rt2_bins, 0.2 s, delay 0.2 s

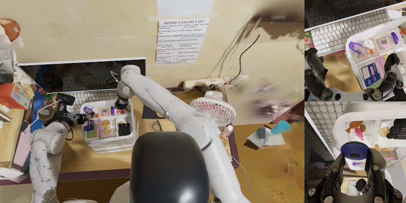R 485 160 291, 5 28 -96, -100 -5 -7, 42. L 450 340 308, 76 -23 -61, -26 -96 3, 120. Camera 44 21 1249, 42 -2 -91, -3 -100 0

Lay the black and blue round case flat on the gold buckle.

0 131 117 128 128 128 118 254 128 128 128 128 128 128 0
